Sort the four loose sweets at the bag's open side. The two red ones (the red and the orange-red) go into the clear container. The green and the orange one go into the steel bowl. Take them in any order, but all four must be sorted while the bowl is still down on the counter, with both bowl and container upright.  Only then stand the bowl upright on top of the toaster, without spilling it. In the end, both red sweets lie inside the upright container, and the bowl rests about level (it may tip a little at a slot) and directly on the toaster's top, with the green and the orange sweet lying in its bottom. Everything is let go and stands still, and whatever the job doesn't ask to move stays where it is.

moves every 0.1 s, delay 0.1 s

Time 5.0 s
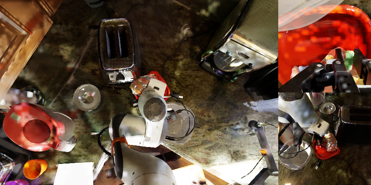C582 R512745277496598521408505462021e512606177

R497501497
R497501497
R498501497
R499500497
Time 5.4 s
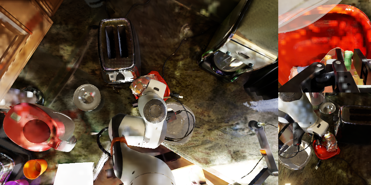C582 R511746277496598522407504463021e512606177

R500499498500501500479
R500498499500500500479
R500498500500500500483
R500498500500500500491
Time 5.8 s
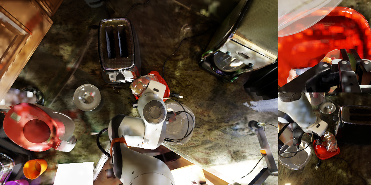C582 R511746276496597522407504463009e512606177

R500498500500500500493
R500498500500500500493
R500498500500500500493
R500498500
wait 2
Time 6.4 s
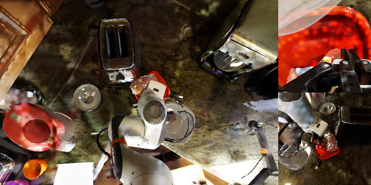C582 R511746276496597522407504463007e512606177

hold
hold
hold
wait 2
R500491497
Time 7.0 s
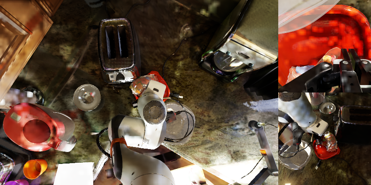C582 R511746277496597522407505462007e512606176

R500481495498501500494
R496464495495501500494
R492449497492500500494
R472441500488500500494
